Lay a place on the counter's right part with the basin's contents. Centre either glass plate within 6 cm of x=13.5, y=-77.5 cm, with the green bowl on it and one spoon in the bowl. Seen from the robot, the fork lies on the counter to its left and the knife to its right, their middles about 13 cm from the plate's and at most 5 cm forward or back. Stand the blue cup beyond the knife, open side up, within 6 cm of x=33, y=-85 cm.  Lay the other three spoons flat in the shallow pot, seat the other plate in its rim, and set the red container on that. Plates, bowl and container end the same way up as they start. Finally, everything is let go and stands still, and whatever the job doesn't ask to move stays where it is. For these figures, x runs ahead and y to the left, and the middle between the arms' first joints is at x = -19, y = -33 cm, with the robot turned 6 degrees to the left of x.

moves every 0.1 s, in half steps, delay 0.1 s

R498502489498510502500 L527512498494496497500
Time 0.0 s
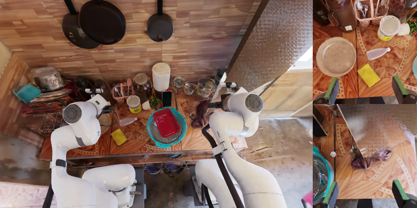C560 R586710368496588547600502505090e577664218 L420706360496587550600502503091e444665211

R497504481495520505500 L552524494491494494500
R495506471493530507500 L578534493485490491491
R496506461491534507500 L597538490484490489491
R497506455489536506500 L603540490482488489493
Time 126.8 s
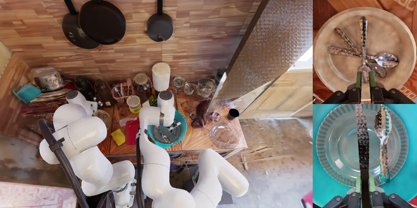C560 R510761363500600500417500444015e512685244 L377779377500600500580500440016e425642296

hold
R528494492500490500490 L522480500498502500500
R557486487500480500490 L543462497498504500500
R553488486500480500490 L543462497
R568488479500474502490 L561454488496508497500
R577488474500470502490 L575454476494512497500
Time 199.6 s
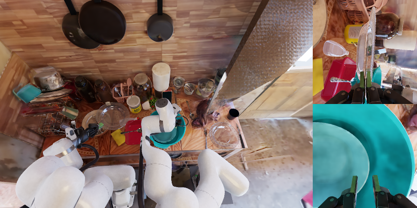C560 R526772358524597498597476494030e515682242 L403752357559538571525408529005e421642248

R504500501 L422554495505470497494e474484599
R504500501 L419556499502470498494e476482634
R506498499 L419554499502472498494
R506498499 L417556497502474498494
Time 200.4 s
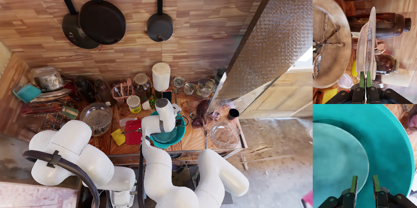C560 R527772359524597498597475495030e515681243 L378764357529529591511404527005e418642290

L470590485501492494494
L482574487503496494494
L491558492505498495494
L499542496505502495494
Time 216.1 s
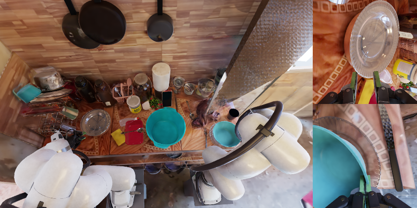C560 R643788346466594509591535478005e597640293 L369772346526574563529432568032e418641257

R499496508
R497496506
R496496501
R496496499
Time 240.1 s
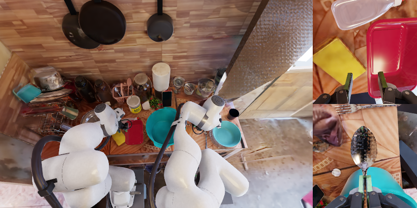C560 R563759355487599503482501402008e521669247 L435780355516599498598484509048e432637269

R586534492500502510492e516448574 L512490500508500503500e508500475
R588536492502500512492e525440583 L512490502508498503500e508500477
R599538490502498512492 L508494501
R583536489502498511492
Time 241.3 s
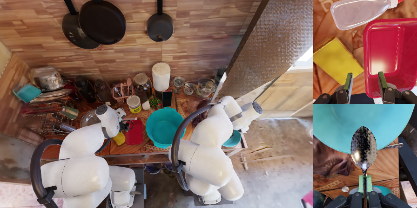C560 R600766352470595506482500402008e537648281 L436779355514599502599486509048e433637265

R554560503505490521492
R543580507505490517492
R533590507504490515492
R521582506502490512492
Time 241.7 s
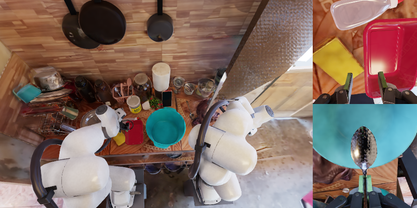C560 R610771351463593507484501401008e555641289 L436779355514599502599486509048e433637265

R509578508502492511492
R500570510503492507492
R495566507501492504492
R491560505502494502492
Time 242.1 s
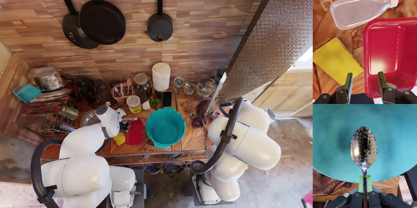C560 R614779352458591507485501401008e572638293 L436779354514599502599486509048e433637266

R489548502502494500492
R488544500
R488540498
R488540496500494500492
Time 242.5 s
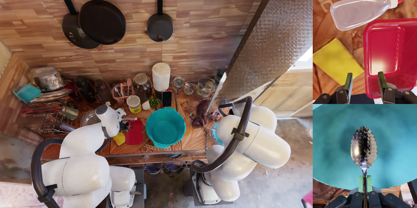C560 R614784353458590507486501401008e580638294 L436779355514599502599486509048e433637266

R489542494
R489542494
R488536496
R487530496
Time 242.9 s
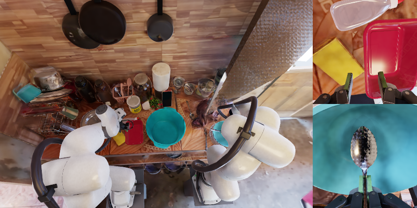C560 R614786353458590507486501401008e584639295 L436779355514599502599486509048e433637266

R487524496
R487522496
R487520494
R487520494
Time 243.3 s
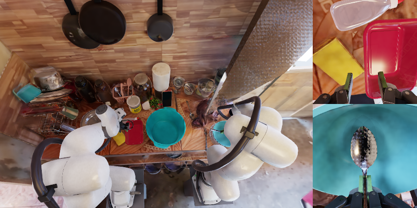C560 R614787353457590507486502401008e586639295 L436779355514599502599486509048e433637266

R487518492
R489516490
R494510489
R497506491
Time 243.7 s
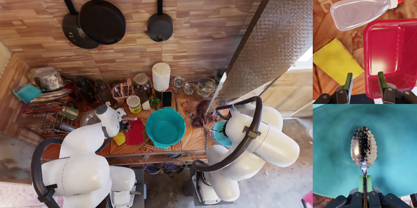C560 R612789353457590507488501401008e587639295 L436779355514599502599486509048e433637266

R501500496
hold
hold
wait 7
R502498500500500498514 L504520499
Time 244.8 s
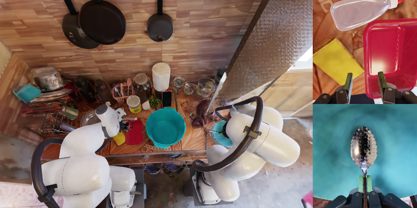C560 R612790353457590506488501401008e588639295 L436779355514599502599486509048e433637267

R502498500500500498514 L508542499
R512472498500500500514 L510564500
R525446496500500500505 L508580499
R523444496 L502568498
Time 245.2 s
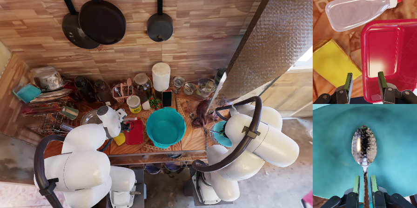C560 R613789353458591506488502401022e586639295 L438783355516599502598484509048e433637271

R532428493 L496558499
R534420489 L496546501500502502500
R541410486 L495540505
R534424489 L494530509
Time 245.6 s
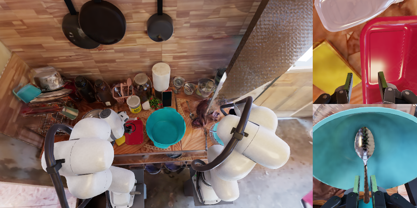C560 R618780352459591506488502401022e578638294 L439791354516599501598484509048e435637281

R538422488499500504513 L492522509
R541422486499500506513 L492514511
R549416484499500506510 L492510509
R541430486501500506500 L492508509
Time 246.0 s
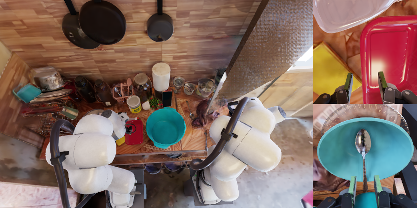C560 R625770350460592506488501401034e571638293 L439794354516599500598484509048e436638286

R543428487501500506510 L492506509
R543426487501498508510 L493506507
R549418486501498508509 L493506507
R540430488501498508500 L493504507
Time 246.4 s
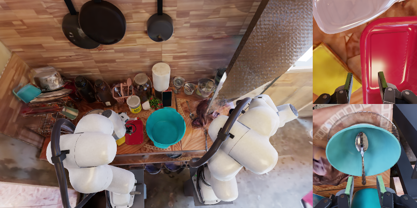C560 R633761348461592506488501401044e570638292 L439794354516599500598484509048e436638286

R540432488501500506505 L493504505
R540434488501500508505 L495502505
R528448490501500508500e522496487 L497502504
R517462495501500508500 L500500502500502502460
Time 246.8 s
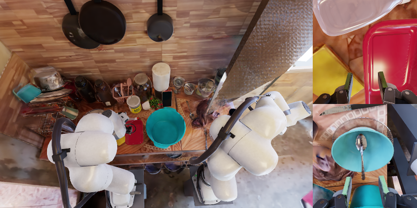C560 R639752346461592506488501401050e570638292 L439795355515599501599485508048e436638287

R505480497501498508500 L500500500500500500460
R496490501501498508500 L500500498500500500460
R493494503501498508500 L500500498500500500465
R493494503501498508500 L500500498500500500475
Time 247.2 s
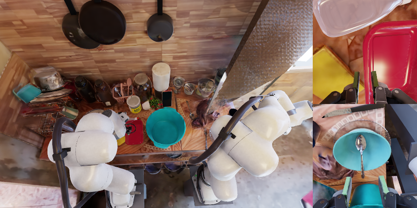C560 R641749345461592506487501401050e571638291 L439795355515599501599485508020e436638288

R495494503501498506500 L500500498500500500485
R499498504 L500500498500500500492
R501500504 L500500498500500500492
L500500498500500500492
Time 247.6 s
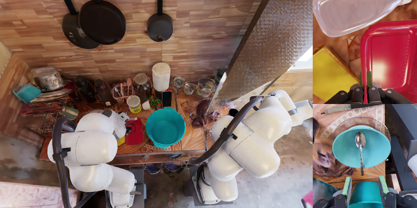C560 R641748346459591506488501401050e571638290 L439795355515599501599485508007e436638288

hold
hold
hold
hold
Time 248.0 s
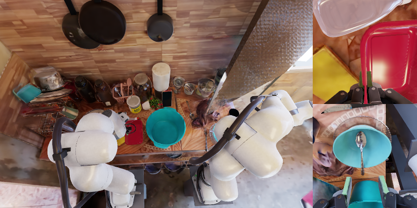C560 R641748346457590506488502401050e573638290 L439795355515599501599485508007e436638288

L500480498
L500464498
L500450498
L503448496
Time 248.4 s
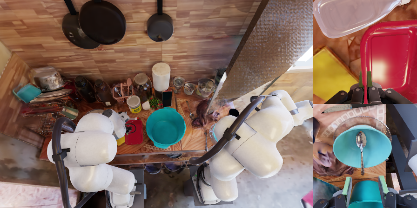C560 R641748346457590506489502401050e573638290 L438794356514599501599486506007e436638287

L503448492
L506452491
L504458487
L504462487
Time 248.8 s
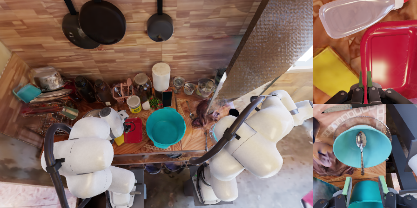C560 R641748346457590506489502401050e573638290 L438789357514599502599485506007e434637280

L504464487
L504464487
L502466486
L502472486
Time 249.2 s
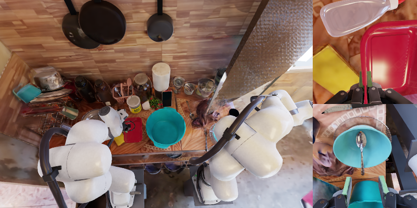C560 R641748346458590506489502401050e573638290 L438786357515599502599485506007e433637276

L500478486
L500482486
L500486486
L500486488
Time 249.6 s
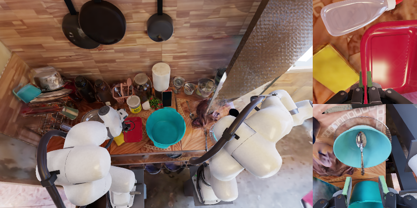C560 R641748346458591506488502401050e573638290 L439784356515599502599485506007e433637273

L500488490
L499490494
L501494496
hold
